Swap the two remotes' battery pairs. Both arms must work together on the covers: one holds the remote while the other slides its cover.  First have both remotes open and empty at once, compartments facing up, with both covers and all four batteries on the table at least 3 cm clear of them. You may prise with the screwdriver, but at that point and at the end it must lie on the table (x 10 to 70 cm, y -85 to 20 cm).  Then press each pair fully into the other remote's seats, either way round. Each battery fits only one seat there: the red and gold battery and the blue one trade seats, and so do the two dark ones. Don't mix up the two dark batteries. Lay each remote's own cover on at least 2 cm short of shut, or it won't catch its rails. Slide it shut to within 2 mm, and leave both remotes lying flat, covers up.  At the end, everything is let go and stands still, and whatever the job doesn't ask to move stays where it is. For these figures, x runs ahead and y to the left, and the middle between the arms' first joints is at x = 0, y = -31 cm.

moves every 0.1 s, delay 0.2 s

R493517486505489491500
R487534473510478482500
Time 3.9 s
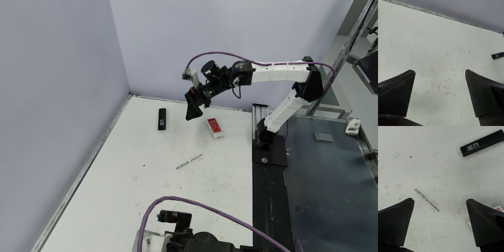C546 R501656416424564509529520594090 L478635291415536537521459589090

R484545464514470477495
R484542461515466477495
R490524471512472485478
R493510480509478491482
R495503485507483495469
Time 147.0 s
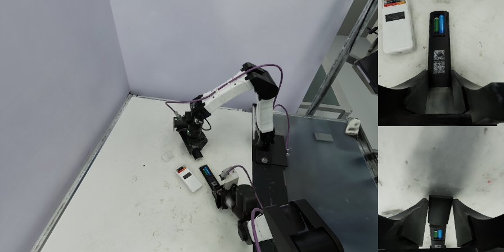C546 R507705404491597522590499544040 L529705356459540582589499545040

R493503507504501501490 L507525479487501497490
R493503507504501501490 L507525479488501497490
R493503507504501501490 L506526479487501497490
R494503507504501501490 L506525479488501497490
R495502505 L506525479488501497490
R497501503 L507525479487501497490
R498500502 L507525479487501497490
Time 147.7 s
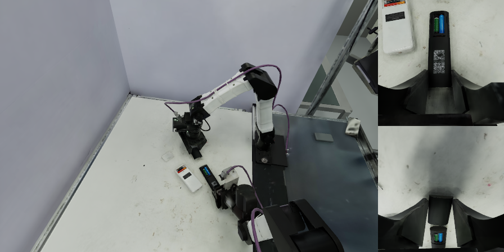C546 R505706405490596525590498543040 L529705356459540582589499545040

R498500501 L507526479487501497490
L506526479487501497490
L506526479488501497490
L506525479488501497490
L507525479487501497490
R500502501 L507525479487501497490
R500503501 L507526479487501497490
R500503500500500500519 L506526479487501497490
R501503500500500499519 L506526479487501497490
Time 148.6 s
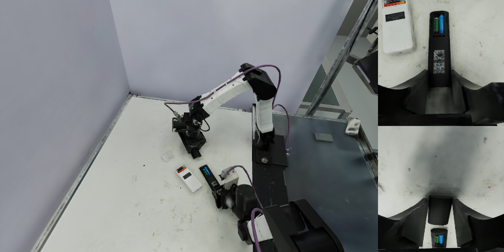C546 R505706406490596526590498543041 L529705356459540582589499545040

R502502500500500499517 L506525479488501497490
R502501500 L507525479488501497490
L507525479487501497490
L507526479487501497490
L506526479487501497490
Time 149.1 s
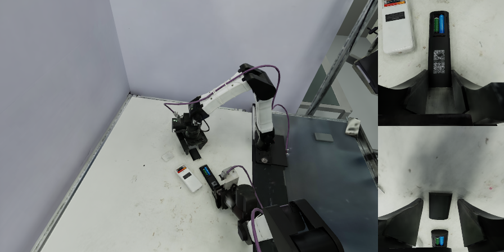C546 R505707406490596526590498543058 L529705356459540582589499545040

R501483501 L506525479488501497490
R500465502 L506526479488501497490
R484464522512501505500 L507526479487501497490
R473470543523503510500 L507526479487501497490
R467481564535505513500 L507525479488501497490
R462488577543508514500 L506525479488501497490
R460491577544509515492 L506526479487501497490
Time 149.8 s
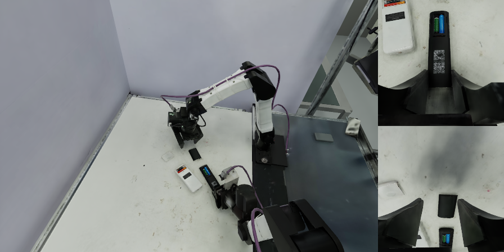C546 R497698413483591539591499541058 L529705356459540582589499545040

R462492572544510515492 L507525479488501497490
R471489562540510514480 L507526479487501497490
R478487555537511514485 L507525479487501497490
R488487555539515513489 L506526479487501497490
R496490558543519513500 L506525479488501497490
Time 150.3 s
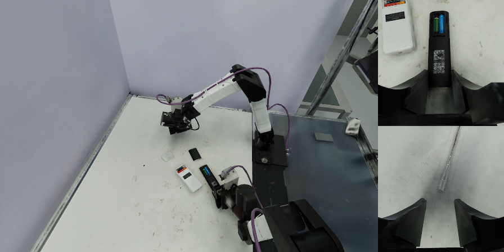C546 R483697438478556579596498528037 L529705356459540582589499545040

R505495552541521511500 L506526479487501497490
R511498544537521509500 L507525479487501497490
R511503527526515507500 L507526479487501497490
R509508515517509505500 L507525479488501497490
R508506507510505503500 L506526479487501497490
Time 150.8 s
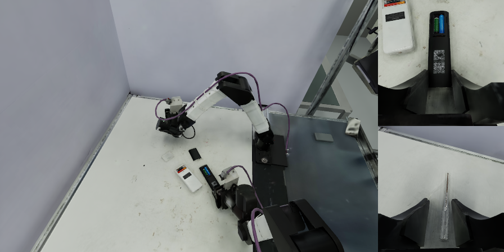C546 R482699453490521597600501510037 L529705356459540582589499545040

R508504503507503501500 L506526479487501497490
R508501502505502500500 L506525479488501497490
R509501501504502499500 L507525479488501497490
R510503501503501498500 L507526479487501497490
R509503501502501497500 L507525479487501497490
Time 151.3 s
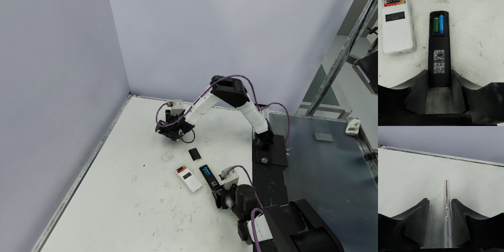C546 R482700455493514599600505506037 L529705356459540582589499545040

R509504500502501497500 L507525479488501497490
R509503500502501497500 L506526479487501497490
R509503500502501497500 L506525479487501497490
R509503500502501496500 L506525479488501497490
R509503500502501496500 L507525479488501497490
R509503500502501496500 L507526479487501497490
R509503500502501496500 L507526479487501497490
R509503500502501496500 L507526479487501497490
R509504500501501497500 L506525479488501497490
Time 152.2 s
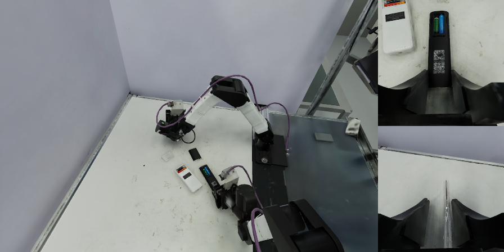C546 R482700455493513599600506506037 L529705356459540582589499545040

R508504500 L506525479488501497490
R506504500 L506526479487501497490
R504503500 L507525479487501497490
R503503500 L507525479488501497490
R503503500 L506525479488501497490
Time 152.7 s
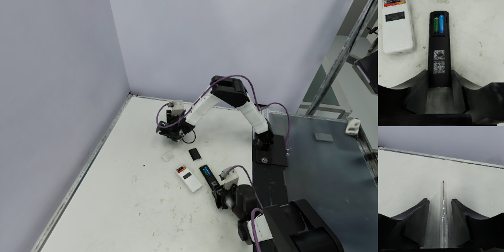C546 R483700455494512599600504505037 L529705356459540582589499545040

R503503500 L506526479487501497490
R503503500 L507526479487501497490
R503503500 L507525479487501497490
R503503499 L507525479488501497490
R503503500 L506526479487501497490
R503505497500499498500 L506525479488501497490
R503506495 L506526479488501497490
R502506495 L507526479487501497490
R501507495500500498500 L507525479487501497490
R501508495 L507525479488501497490
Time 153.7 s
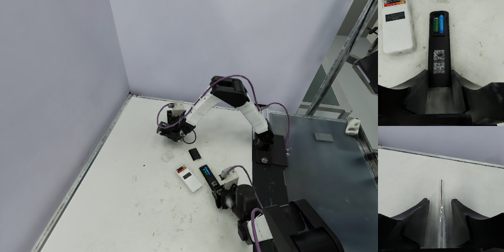C546 R484701455494512599600502505037 L529705356459540582589499545040

R500507495500499498500 L506526479488501497490
R497504495 L506526479487501497490
R495501495500499501500 L506526479487501497490
R495502495 L507526479487501497490
R496505495500499499500 L507525479488501497490
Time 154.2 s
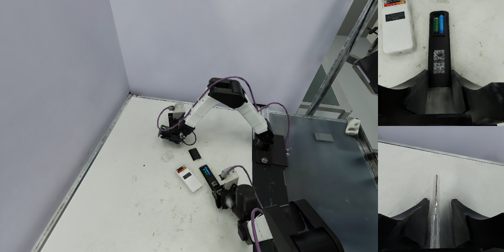C546 R487705455496513599600498505037 L529705356459540582589499545040

R495505495 L507526479487501497490
R495506495 L506526479487501497490
R500500500500500500500 L506525479488501497490
L506525479488501497490
L507526479487501497490
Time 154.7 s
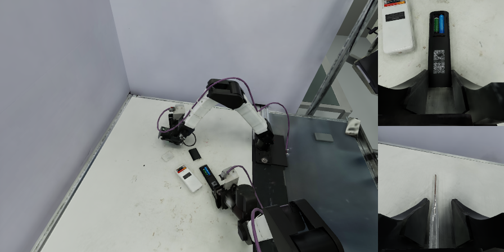C546 R487705455497510599600498504037 L529705356459540582589499545040

L507526479487501497490
R494494494499498502500 L507525479487501497490
R489487491497496504500 L506526479487501497490
R489487492497497504500 L506526479488501497490
R490487493497497504500 L506526479488501497490
R490488493497497504500 L507525479487501497490
R489487494497497505500 L507525479487501497490
R489487494497497505500 L507526479487501497490
R490488494497497505500 L506526479488501497490
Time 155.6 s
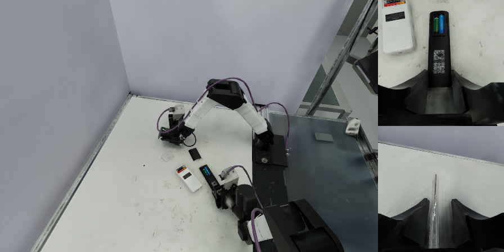C546 R487705455496510599600497504037 L529705356459540582589499545040

R490488494497497505500 L506525479488501497490
R490488494497497505500 L506526479487501497490
R490488494497497505500 L507526479487501497490
R490488494497497506500 L507526479487501497490
R490488494497497506500 L507525479488501497490
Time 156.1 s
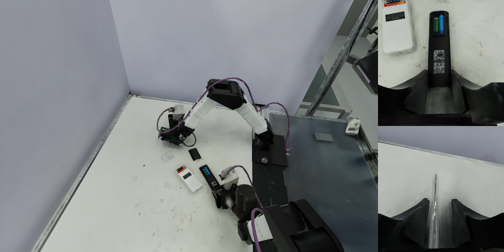C546 R487705455496510599600496504037 L529705356459540582589499545040

R490488494497498506500 L506526479487501497490
R491488495497498506500 L506525479487501497490
R491488495497498506500 L506525479488501497490
R489488495497497506500 L507525479488501497490
R489488495497497506500 L507526479487501497490
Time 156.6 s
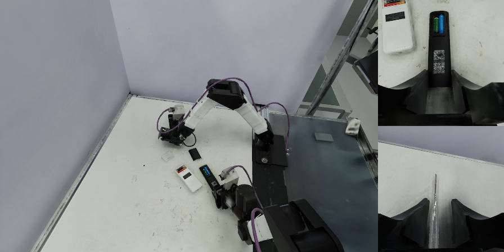C546 R487705455496510599600496504037 L529705356459540582589499545040

R490488495497497506500 L507526479487501497490
R491488495497498506500 L507526479487501497490
R491488495497498506500 L506525479488501497490
R491488495497498505500 L506525479488501497490
R490488495497498506500 L506526479487501497490
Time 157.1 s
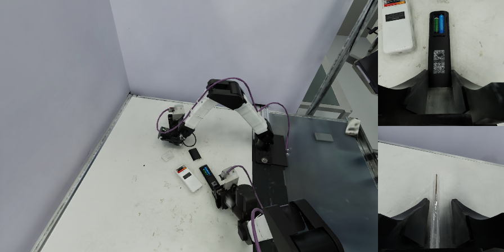C546 R487705455496510599600496504037 L529705356459540582589499545040

R490488495497498506500 L507526479487501497490
R490488495497497505500 L507525479488501497490
R490487495497497505500 L507525479488501497490
R490488495497497505500 L506526479487501497490
R491488495497498505500 L506526479487501497490
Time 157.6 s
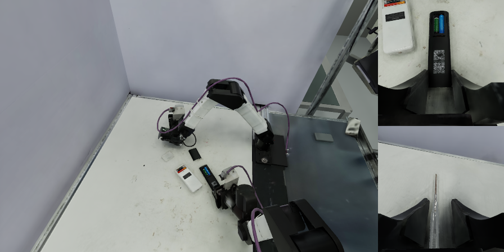C546 R487705455496510599600496504037 L529705356459540582589499545040

R492491495497498505500 L507525479488501497490
R493494495497498504500 L507525479488501497490
R492494495497498504500 L507525479488501497490
R492497495497498503500 L506526479487501497490
R493500495497498502500 L506525479487501497490
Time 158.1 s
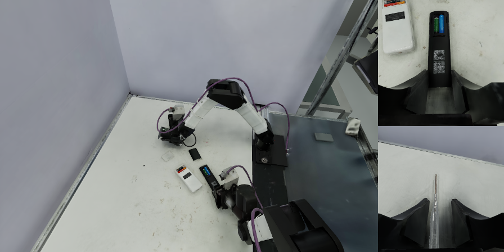C546 R487705455496510599600496504037 L529705356459540582589499545040

R500500500500500500500 L507525479488501497490
L507526479487501497490
L507526479487501497490
L506526479487501497490
R500500500500500500464 L506525479488501497490
R500500500500500500464 L506526479488501497490
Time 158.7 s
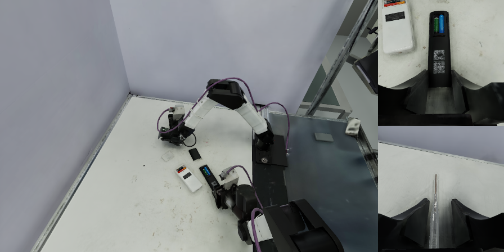C546 R487705455496510599600497504037 L529705356459540582589499545040

R500500500500500500476 L507525479488501497490
R500500500500500500490 L507525479487501497490
R500500500500500500490 L507526479487501497490
R500500500500500500490 L507526479487501497490
L506526479488501497490
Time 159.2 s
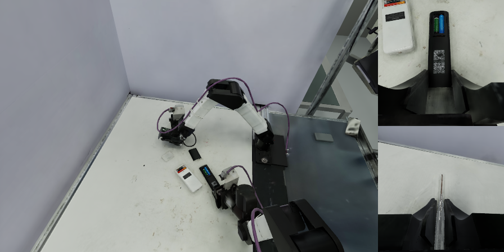C546 R488705455496510599600495504012 L529705356459540582589499545040

L506526479488501497490
L506525479487501497490
L507525479487501497490
L507525479488501497490
L507526479487501497490
L506526479487501497490
L506525479488501497490
R500481499 L506526479487501497490
R500462500 L507525479488501497490
R496448491496496495490 L507525479488501497490
R490435482492491492490 L507525479488501497490
R482443465485483483490 L507526479487501497490
R480463449478476473490 L507526479487501497490
R485479438475470463490 L506526479487501497490
R492488434474467457490 L506525479488501497490
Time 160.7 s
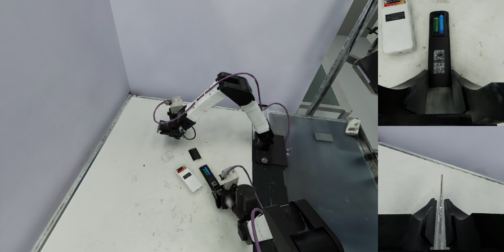C546 R485689449489518598597483514012 L529705356459540582589499545040

R502486432474464455490 L506525479488501497490
R507480431474463457490 L507526479487501497490
R512476429475462459490 L507526479487501497490
R518476428476460459490 L507525479488501497490
R525478428476458460490 L506525479488501497490
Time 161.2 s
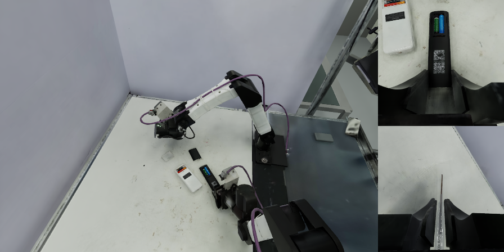C546 R484687425472553580564447556012 L529705356459540582589499545040

R532480429476457460490 L506526479487501497490
R538480430476456462490 L506526479487501497490
R540479430476455464490 L507525479488501497490
R545479430475454466490 L507525479488501497490
R549480431474454467490 L507526479487501497490
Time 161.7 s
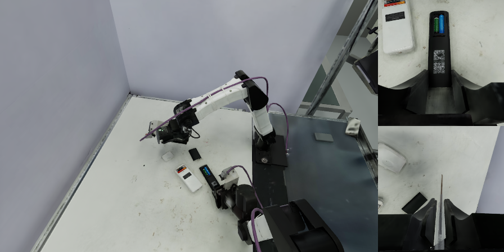C546 R494683400476584549495449586012 L529705356459540582589499545040

R554479434472453468490 L507525479488501497490
R558478435471453469490 L506525479488501497490
R551486445473460475490 L506526479487501497490
R543493453475467480490 L506526479487501497490
R528505467481479488490 L507525479488501497490
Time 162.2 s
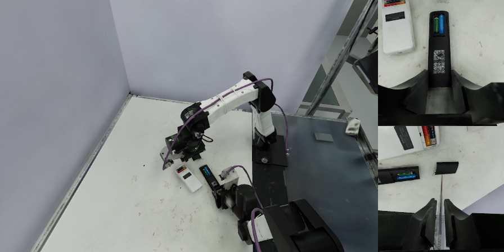C546 R511680380495598519438482576012 L529705356459540582589499545040

R519516480486488492490 L507526479487501497490
R512513485489493496490 L507526479487501497490
R504504485489496500490 L507526479487501497490
R499496484489498502490 L506526479488501497490
R499494485490498502490 L506525479488501497490
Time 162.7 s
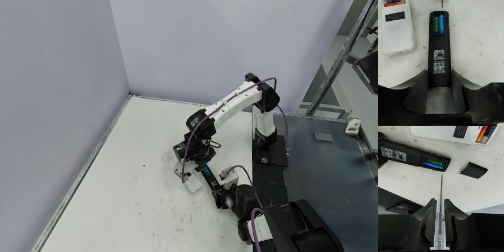C546 R517686378504599513427494569012 L529705356459540582589499545040

R501493487491499502490 L506525479487501497490
R502493487491499502490 L507525479487501497490
R502493487491499502490 L507526479487501497490
R502493487491499501490 L507526479487501497490
R503492488491499501490 L506526479488501497490
R503492488491499501490 L506525479488501497490
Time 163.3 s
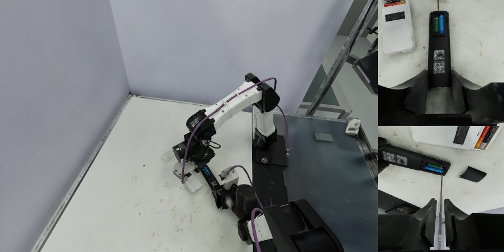C546 R516686377503599512427494568012 L529705356459540582589499545040

R503492488491499501490 L506526479487501497490
R503492488492499501490 L507526479487501497490
R502492488492499501490 L507526479487501497490
R502492488492499501490 L507525479488501497490
R502492488492499501490 L506526479487501497490
R502492488492499501490 L506525479488501497490
R502492488492499501490 L506526479488501497490
R502492489492499502490 L507526479487501497490
R501493491493499502490 L507525479487501497490
R500495493495499502490 L507525479488501497490
R501499496 L506525479488501497490
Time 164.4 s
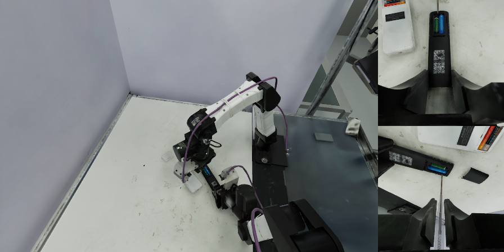C546 R517684375502600507427497568012 L529705356459540582589499545040

R501502497 L506526479487501497490
R501502497 L507525479487501497490
R501502498 L507525479488501497490
R501502498 L507526479488501497490
R500505498499499498490 L506525479488501497490
R500508498498499496490 L506525479487501497490
R499510498498499494490 L507525479487501497490
R499510499499500494490 L507525479488501497490
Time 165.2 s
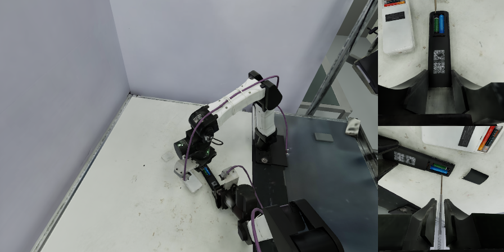C546 R517684374502600504426499568012 L529705356459540582589499545040

R498510499499500495490 L507526479488501497490
R497509499500500496490 L506526479487501497490
R497507500 L506526479487501497490
R497506500 L506525479488501497490
R497506500 L507525479488501497490
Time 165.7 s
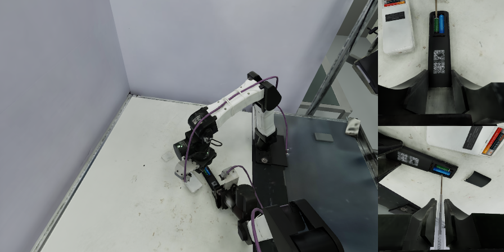C546 R518685374504600503425501567012 L529705356459540582589499545040

R497506500 L507525479488501497490
R497506500 L507526479487501497490
R497506500 L507526479487501497490
R497506500 L506526479487501497490
R499503501 L506526479488501497490
L506526479488501497490
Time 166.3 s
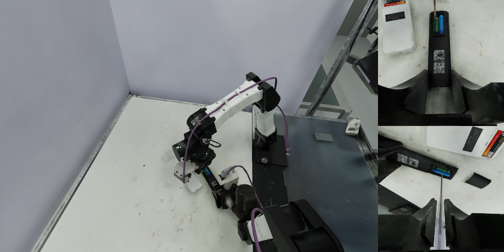C546 R517686373506600503426502567012 L529705356459540582589499545040

L507525479488501497490
L507525479488501497490
L507526479487501497490
L507526479487501497490
R501502501 L506526479488501497490
R501506501501501498490 L506526479488501497490
